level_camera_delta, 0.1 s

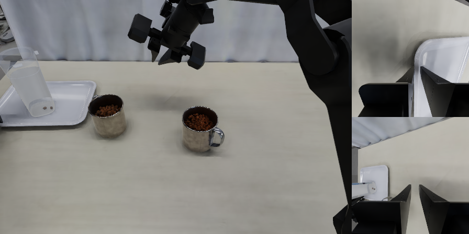R -45 334 539, -44 84 32, 89 46 1, 14. L -445 442 409, 0 90 44, -2 -44 90, 9. Camera 465, 1 71 70, 100 -1 0

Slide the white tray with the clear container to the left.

R500500500500500500502 L501502499500500500491
